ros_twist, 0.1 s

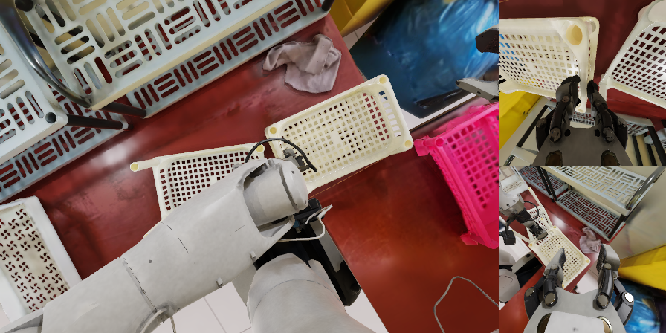R 339 -414 362, 66 58 -47, 66 -75 0, 61. L 300 -130 133, -2 -25 -97, 5 97 -25, 13. Camera 384 -79 733, -9 4 -100, -46 -89 0

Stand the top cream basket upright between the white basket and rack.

right_twist: {linear: {x: 0.000, y: 0.000, z: 0.000}, angular: {x: 0.00, y: 0.00, z: 0.00}}
right_gripper: {position: 0.060}
left_twist: {linear: {x: 0.008, y: -0.014, z: 0.033}, angular: {x: 0.00, y: 0.00, z: 0.00}}
left_gripper: {position: 0.000}
